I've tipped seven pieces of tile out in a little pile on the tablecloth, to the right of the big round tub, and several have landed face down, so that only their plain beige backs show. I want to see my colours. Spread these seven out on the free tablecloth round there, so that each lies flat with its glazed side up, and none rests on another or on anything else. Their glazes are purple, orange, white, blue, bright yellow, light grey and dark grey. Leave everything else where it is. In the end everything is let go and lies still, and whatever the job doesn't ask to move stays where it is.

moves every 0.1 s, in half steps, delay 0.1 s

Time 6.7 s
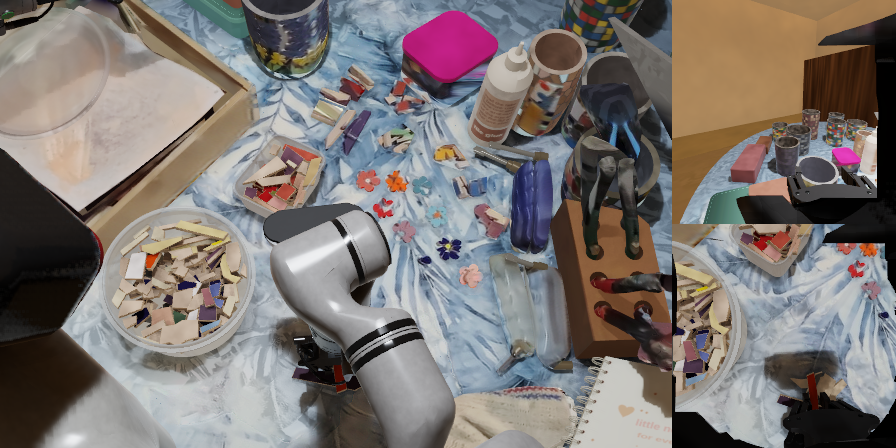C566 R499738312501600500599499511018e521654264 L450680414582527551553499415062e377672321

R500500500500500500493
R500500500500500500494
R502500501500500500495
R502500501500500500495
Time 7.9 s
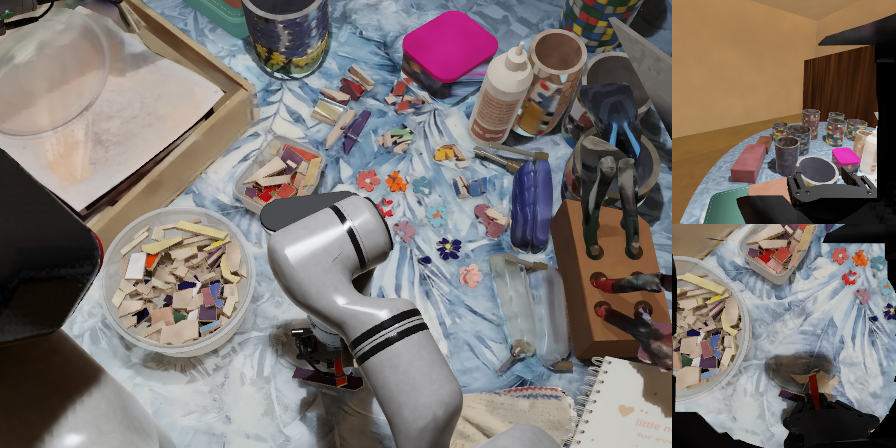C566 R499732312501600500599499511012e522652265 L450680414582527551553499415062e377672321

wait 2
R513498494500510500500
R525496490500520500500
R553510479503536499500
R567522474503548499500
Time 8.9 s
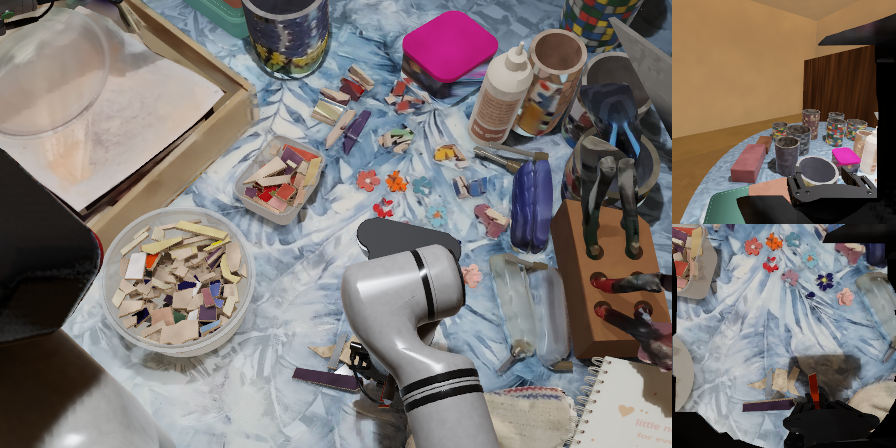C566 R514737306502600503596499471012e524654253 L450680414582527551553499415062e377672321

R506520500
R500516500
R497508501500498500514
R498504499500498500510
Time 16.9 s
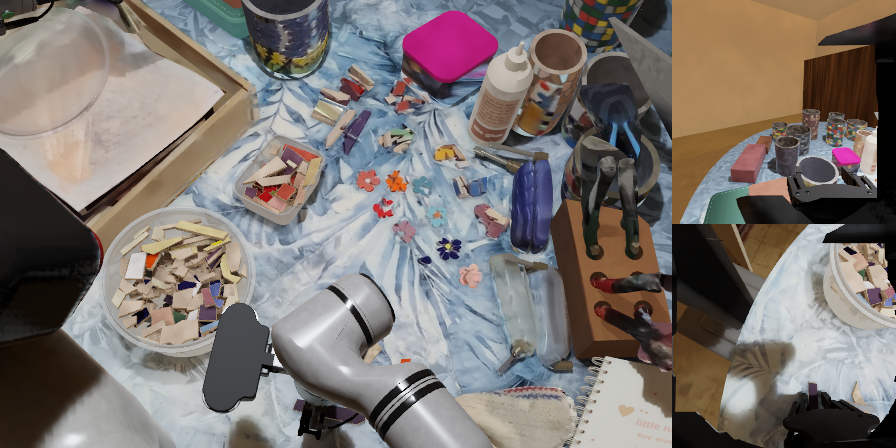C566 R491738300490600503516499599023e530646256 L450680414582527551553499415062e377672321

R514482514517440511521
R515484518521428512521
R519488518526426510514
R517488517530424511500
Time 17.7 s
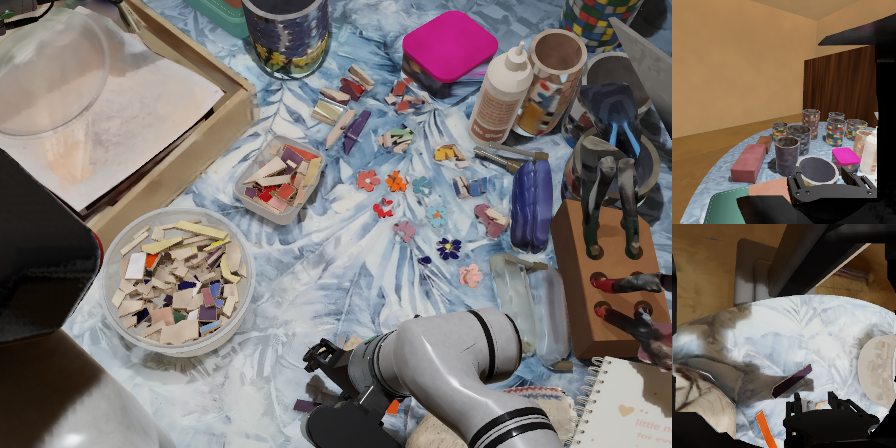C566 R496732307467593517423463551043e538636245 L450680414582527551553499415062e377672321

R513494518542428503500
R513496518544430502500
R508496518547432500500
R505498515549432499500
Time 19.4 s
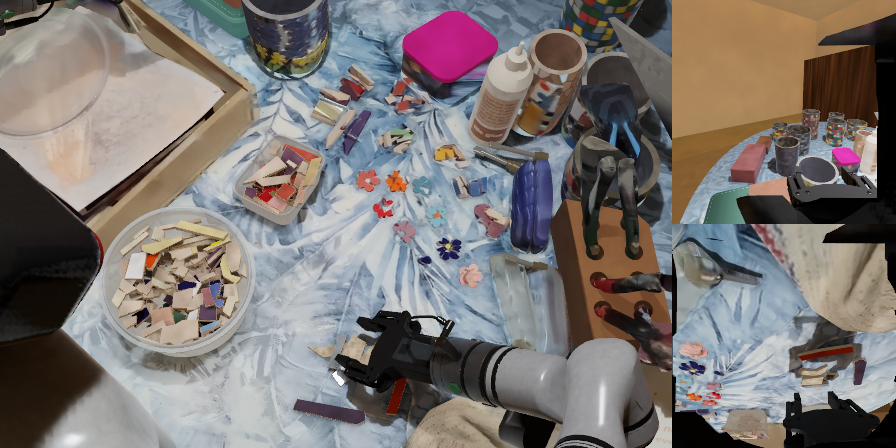C566 R503732317438570535450499413043e529650248 L450680414582527551553499415062e377672321

R501518496500504500500
R501520498
R501518498
R500516500
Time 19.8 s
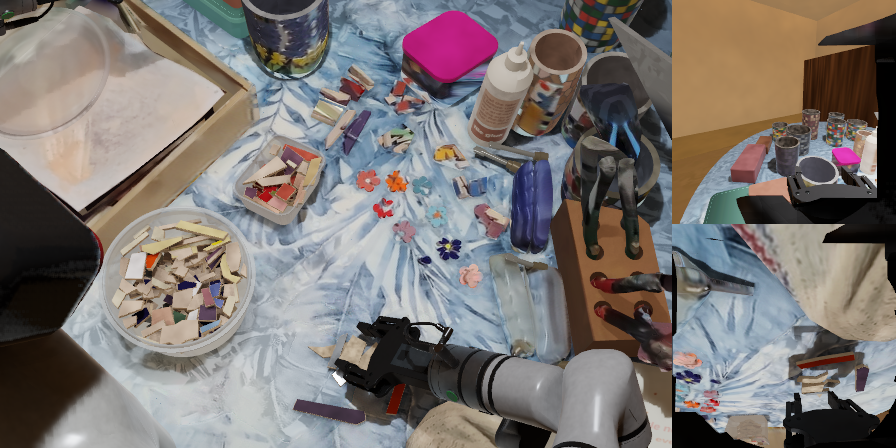C566 R503735317438570536449499414043e528651248 L450680414582527551553499415062e377672321

R501510503500502500495
R499506502500502500495
R501504503500500500493
R500504500500500500495
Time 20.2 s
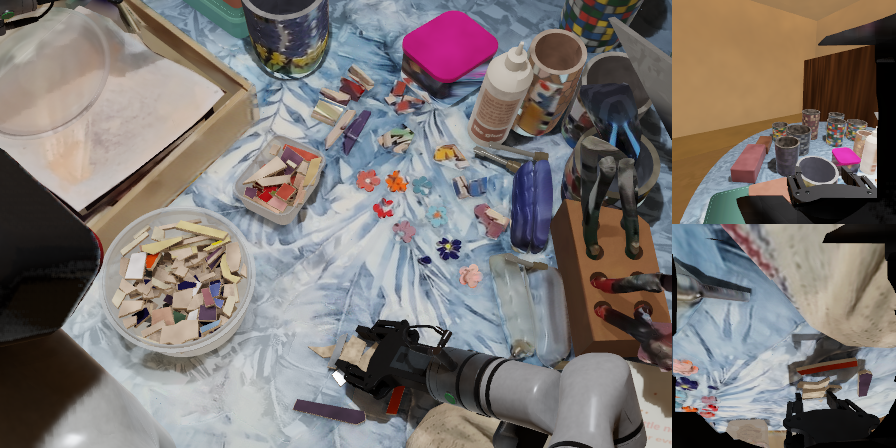C566 R503737317438570536448499414039e527652249 L450680414582527551553499415062e377672321

R499500502500500500492
R499500502500500500492
R502500501500502500492
R502500501500500500492
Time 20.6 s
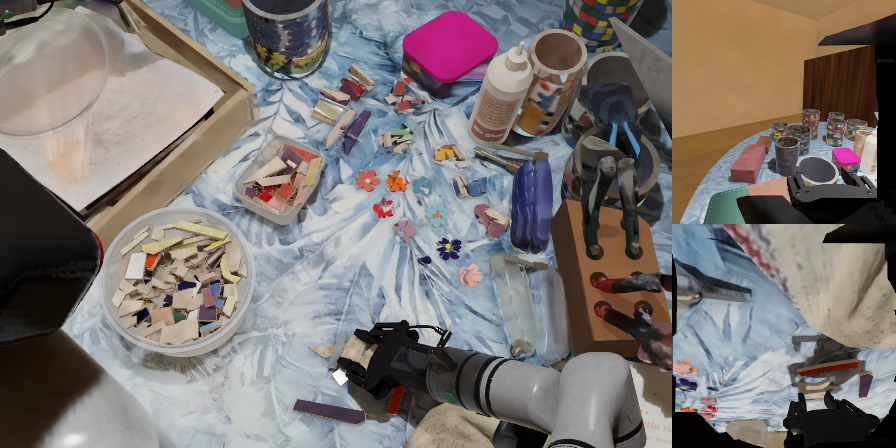C566 R502737317438570536449499414031e527652250 L450680414582527551553499415062e377672321

R503502499500500500495
R500500500500500500495
R498490499500500500506
R501482498
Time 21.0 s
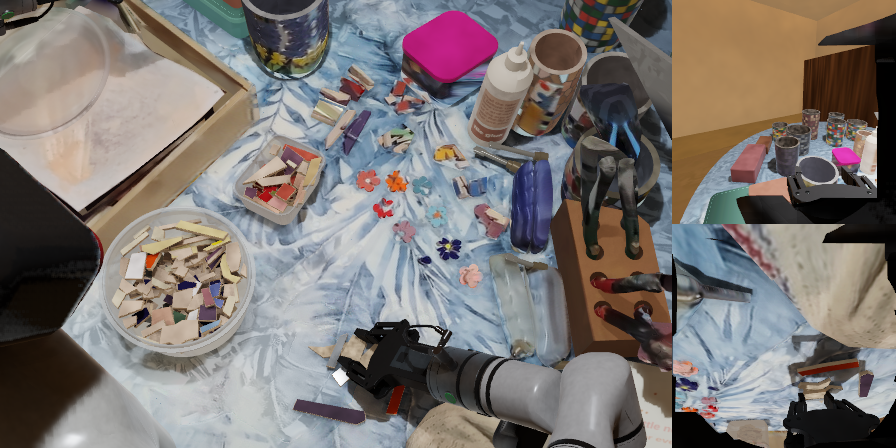C566 R502737317438569537449499414031e527652249 L450680414582527551553499415062e377672321

R505472498
R505466498
R506478496
R506496496
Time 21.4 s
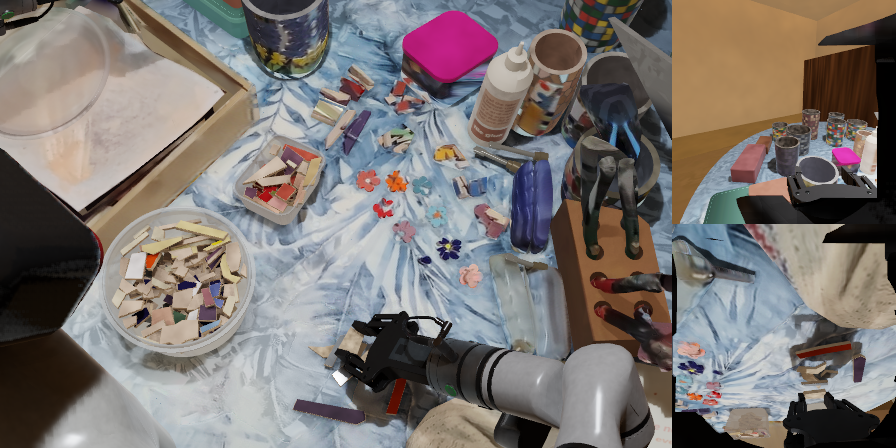C566 R502731317438569537449499414031e529650246 L450680414582527551553499415062e377672321

hold
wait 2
R499496502510494495509
R498490506519486488500
R497490509536476479500
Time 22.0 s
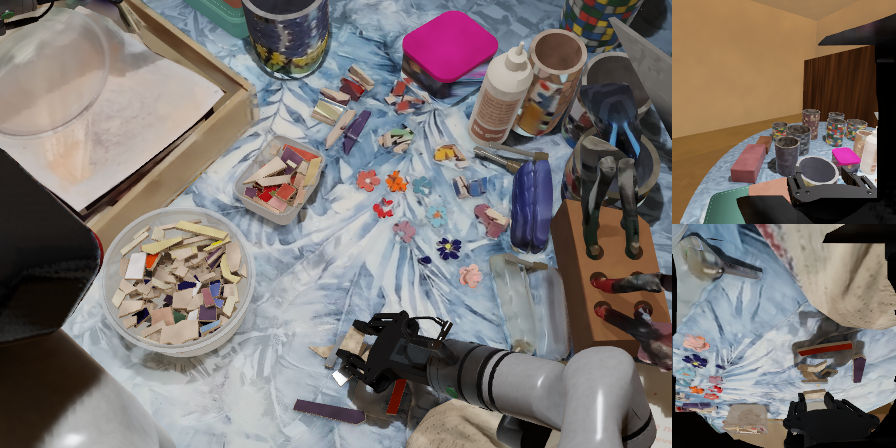C566 R502730317439569538452505413031e529650244 L450680414582527551553499415062e377672321

R495494513547468473500
R493498514553462466500
R489498519560458460500
R488500521562458459500
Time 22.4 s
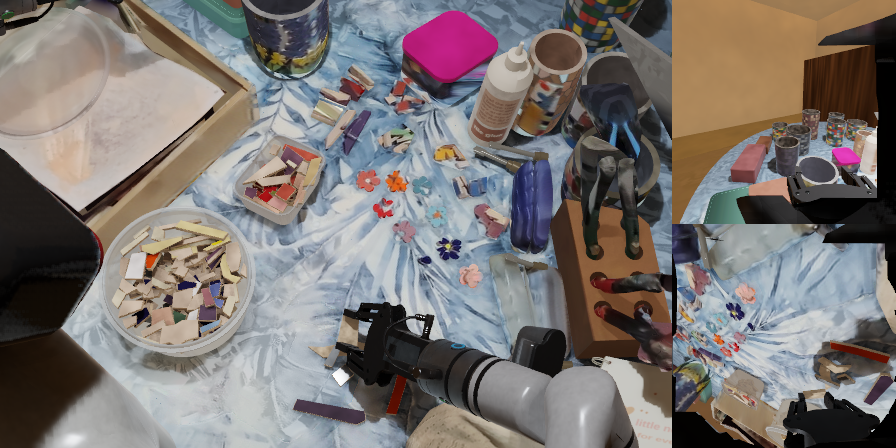C566 R501729321443567547482545413031e527652237 L450680414582527551553499415062e377672321

R487502519561458457500
R486502520558460453500
R486502520559462451500
R488506521558462449500e447536482
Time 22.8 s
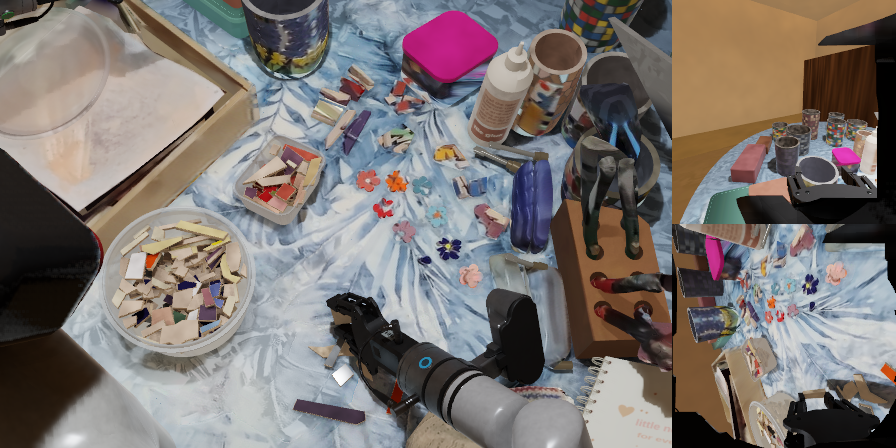C566 R498728325448562559528578444031e520658232 L450680414582527551553499415062e377672321

R487508519555464450500e444538490
R480508518556464448500
R480510518554466446500
R486512520553468443500
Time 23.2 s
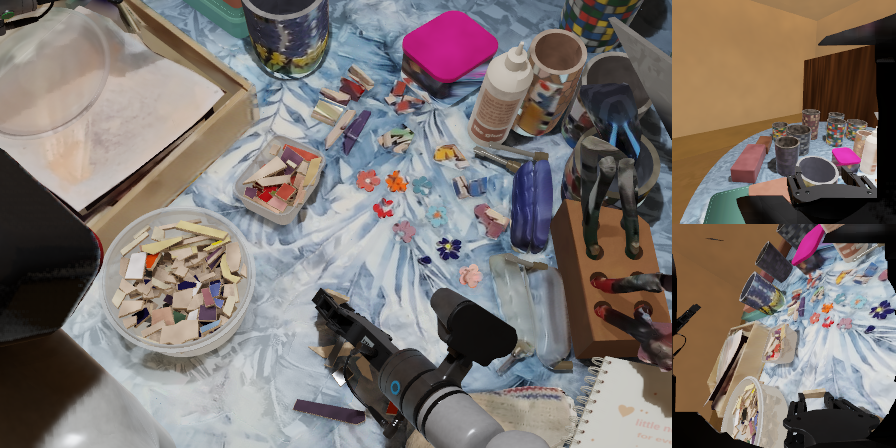C566 R496730329453554570570571492031e510664229 L450680414582527551553499415062e377672321

R489512519553470443500
R487514517549474444500
R486514516546476445500
R489518513539480453500
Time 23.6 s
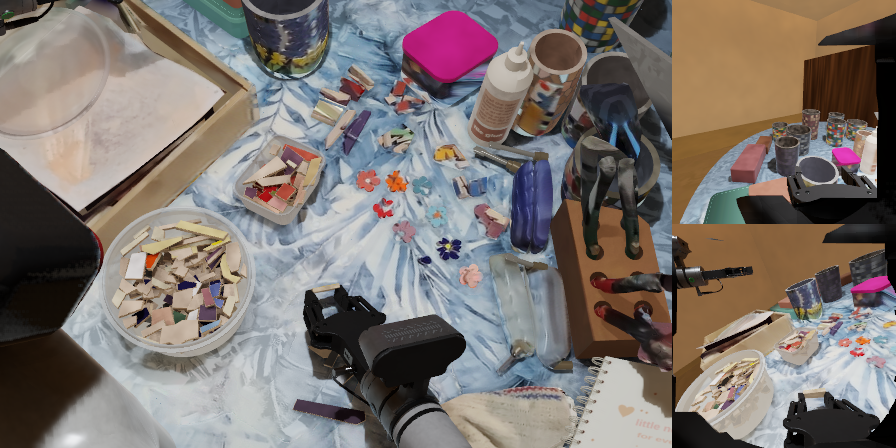C566 R494733333459546579591528531031e501669230 L450680414582527551553499415062e377672321

R493520508533486463500
R497518497518492481500
R501514492506498496500
R504504495503498499514
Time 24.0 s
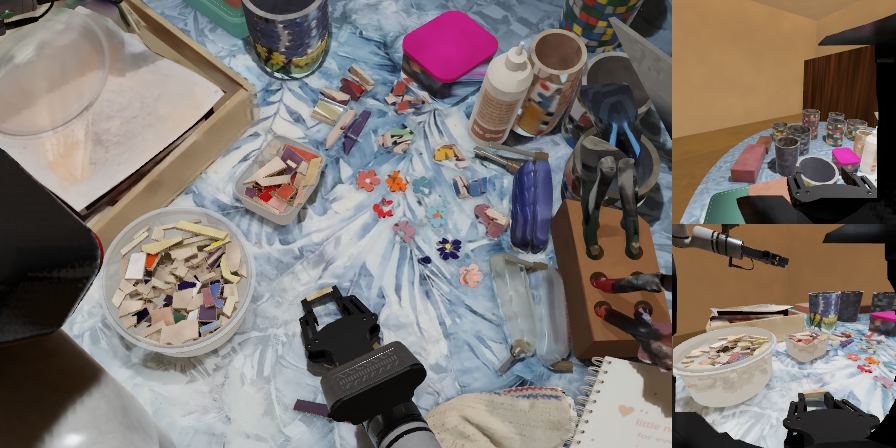C566 R493737333462540583591500542031e497671233 L450680414582527551553499415062e377672321

R500500500502500501510
R500498500502500501505
Re508498496
hold
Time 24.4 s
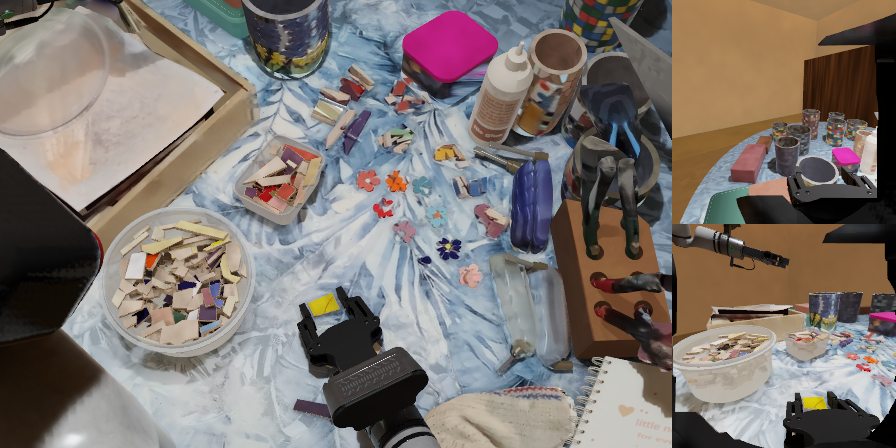C566 R493738332461539583591500542041e497671234 L450680414582527551553499415062e377672321

hold
hold
hold
hold
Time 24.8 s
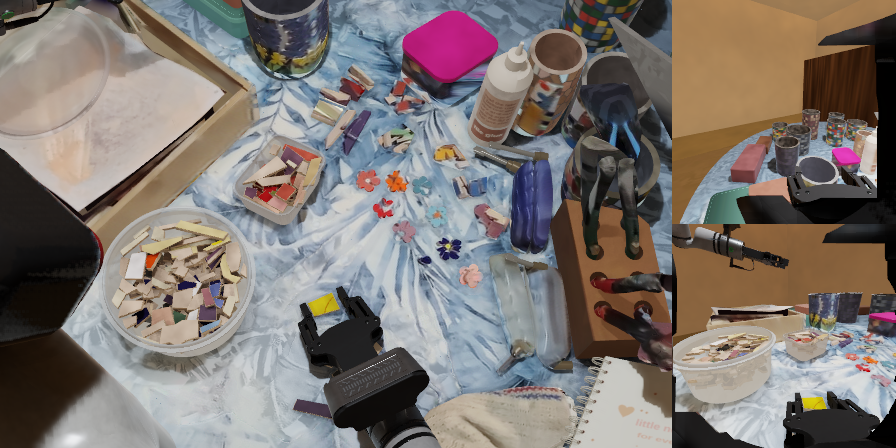C566 R494738332461539583591500542041e498670234 L450680414582527551553499415062e377672321

hold
hold
hold
R504490495
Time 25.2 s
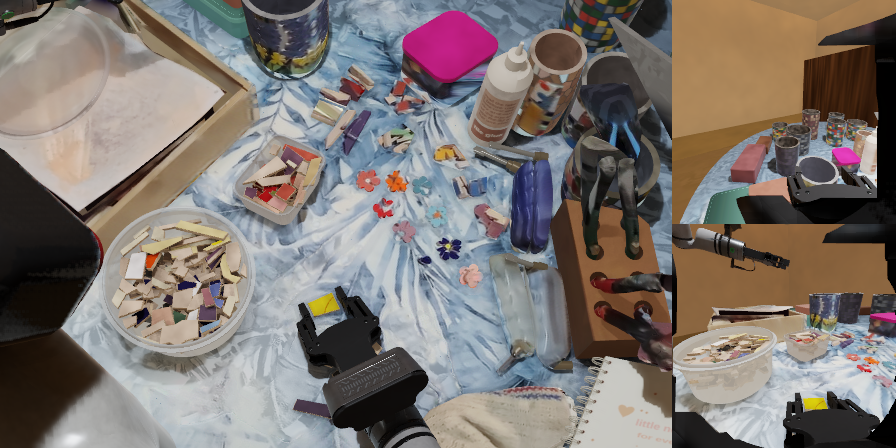C566 R493738332461539583591500542041e498670233 L450680414582527551553499415062e377672321

R507480488
R508478478485504501500
R509482471471508502500
R512486468458512499495
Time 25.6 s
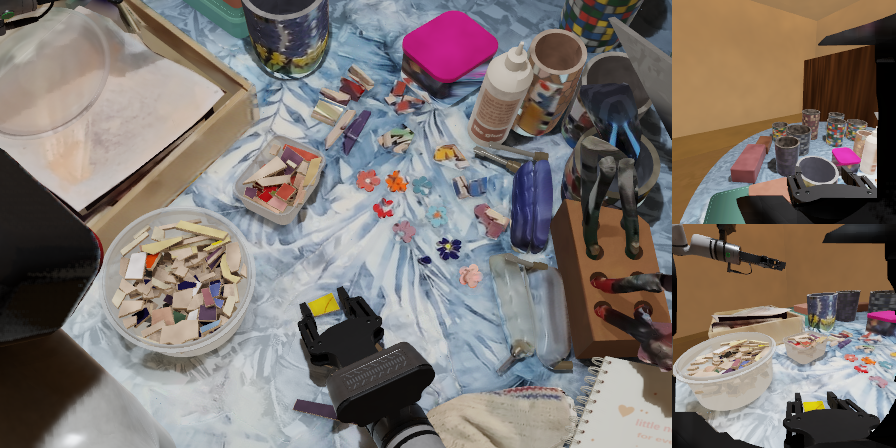C566 R494733330462544581591505540041e499669227 L450680414582527551553499415062e377672321

R513498466451514501495e558458453
R512496479467510496495
R511500481467508492495
R507500486469512497495
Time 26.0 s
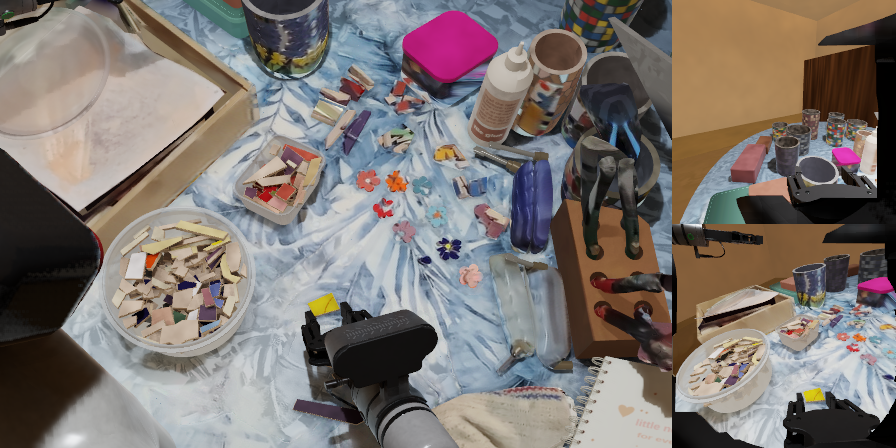C566 R495732325468565569594518527035e507663220 L450680414582527551553499415062e377672321

R510494485462514494495
R507500475444526496495
R508496479440528490495
R504496482443530487495
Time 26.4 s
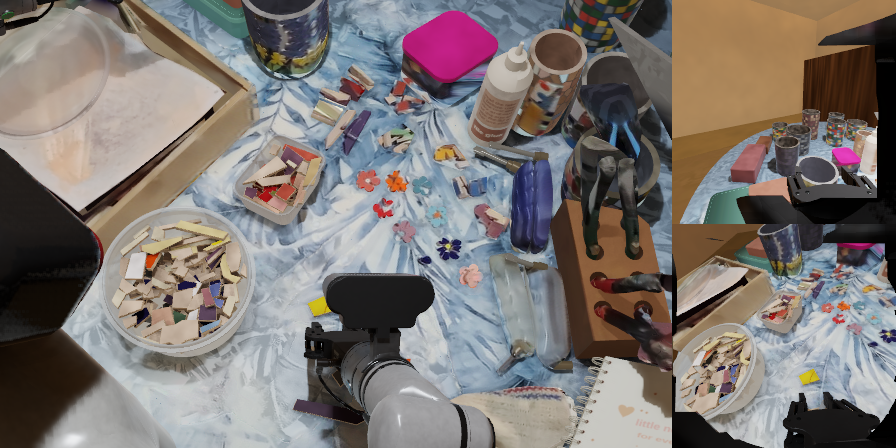C566 R497732321478585547597524502029e513662229 L450680414582527551553499415062e377672321

R504494484444532485495
R500496489450530486495
R497498490457528484500
R495504492468520488500e498476591
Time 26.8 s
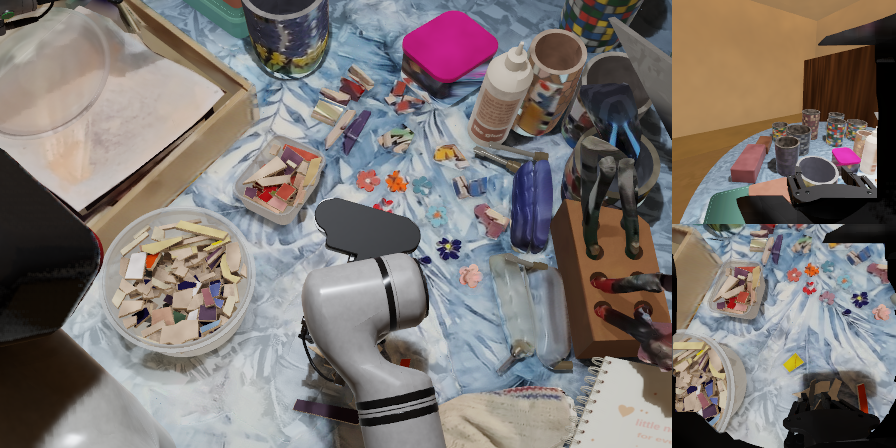C566 R498732316494599514595510471022e515662254 L450680414582527551553499415062e377672321

R495506496476514489500e502474569
R501504498488508493500
hold
hold
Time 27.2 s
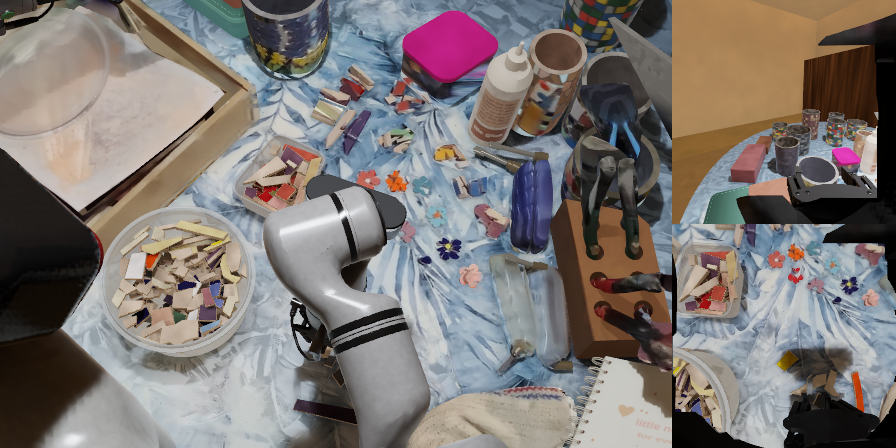C566 R498733315501600500592499461022e514658266 L450680414582527551553499415062e377672321

hold
R499508502
R500516504500504500500
R501520509500506500500
R502522507500506500500e509492503
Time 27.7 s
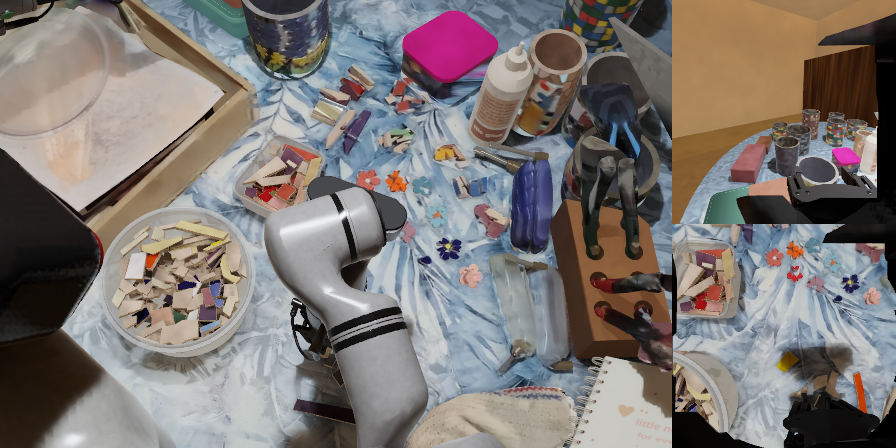C566 R498736316501600499591499459022e514658267 L450680414582527551553499415062e377672321

R500520506e514488503
R502516505
R503512503502502501495
R502506501502502501495
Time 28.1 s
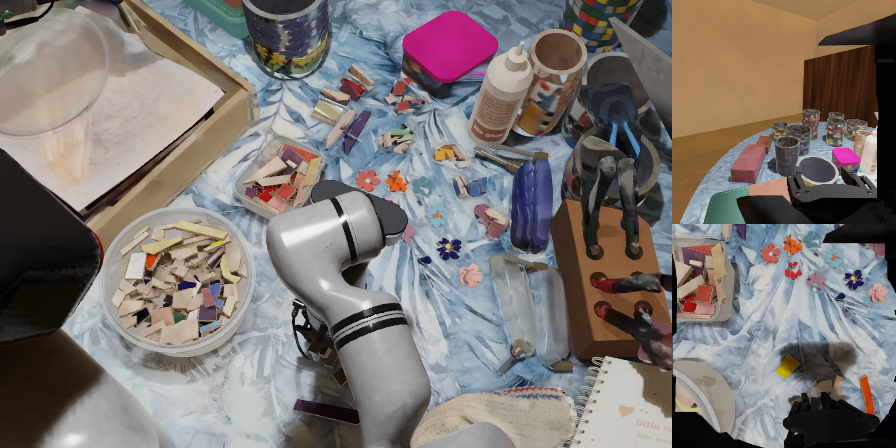C566 R498739316501600499591499458021e515657267 L450680414582527551553499415062e377672321

R502506501500500500492e512490502
R502506501500500500494e513486505
R502502501500500500493
R504502501501500498494
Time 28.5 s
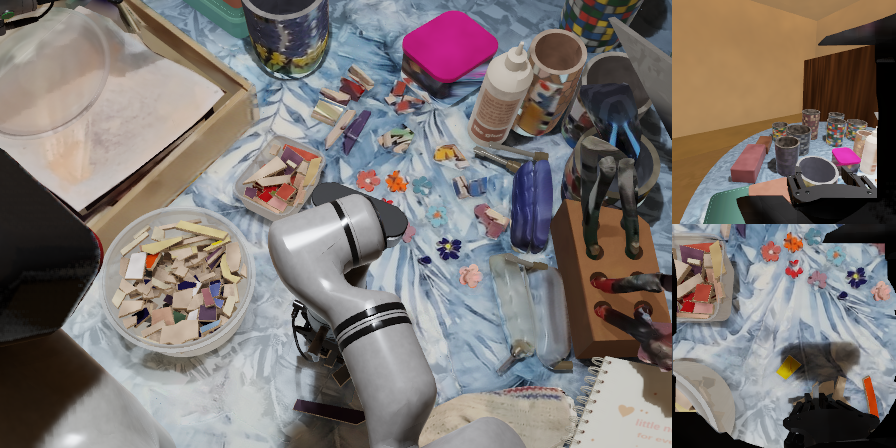C566 R498740316500600500591499458012e516656268 L450680414582527551553499415062e377672321

R502502501501500498495
R502500501500500500495
R502500501500500500495
R502500501500500500495
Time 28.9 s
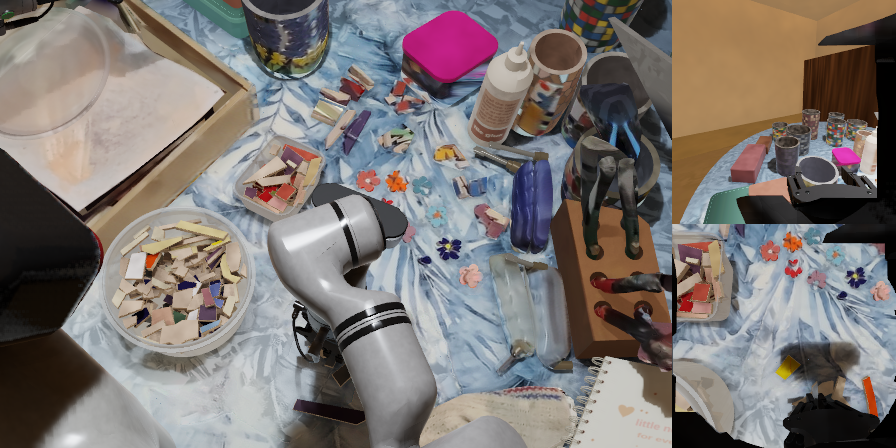C566 R498740316501600499591499457008e516656268 L450680414582527551553499415062e377672321

R502490501500500500506
R502480501
R500468500
R498462499
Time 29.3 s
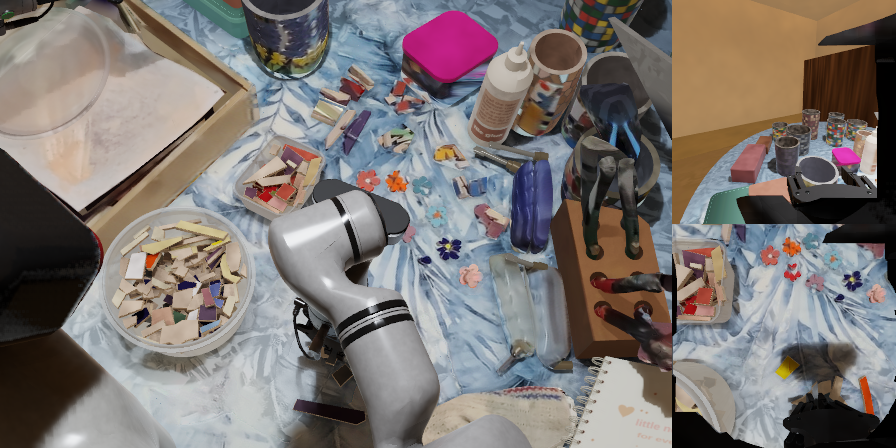C566 R498738317501600500590499457008e517655268 L450680414582527551553499415062e377672321

R500476500
R501492498e512488502
Re510490502
hold
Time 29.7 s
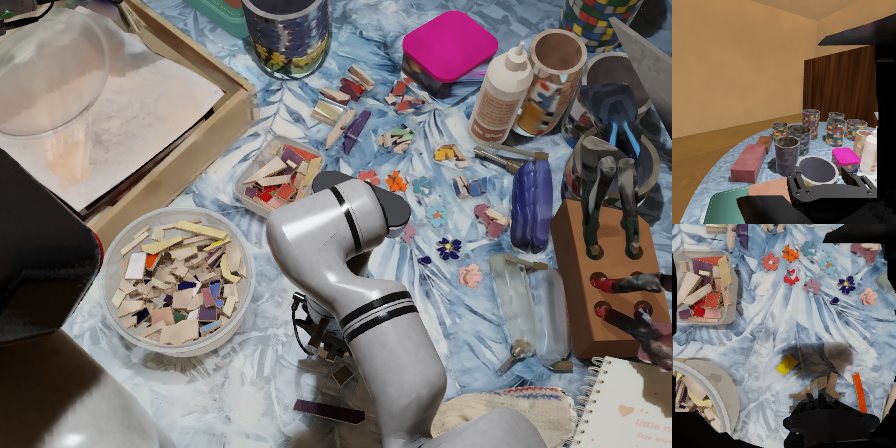C566 R498734316501600499590499457008e519653269 L450680414582527551553499415062e377672321

hold
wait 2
R486496497500490500500
R474494495500480500500
R453504489500464500500
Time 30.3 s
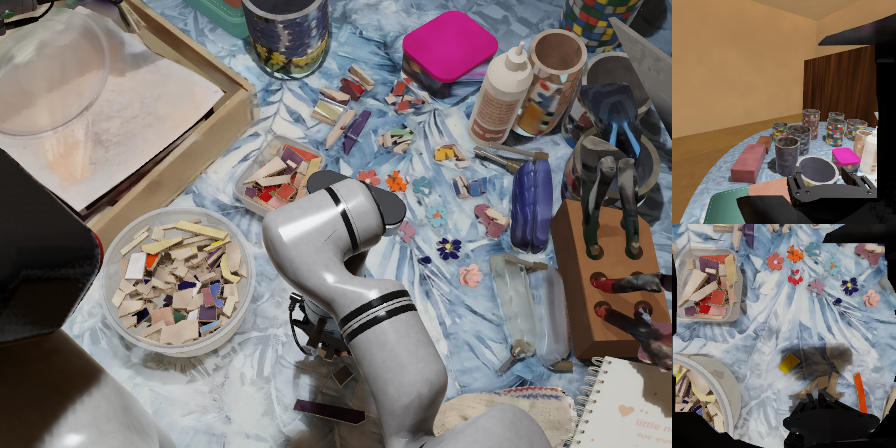C566 R497733316501600500592499462008e519653269 L450680414582527551553499415062e377672321

R437514485500452500500
R437522487500454500500
R446526490500460500500e492494521
R468524494500476500500e501490515
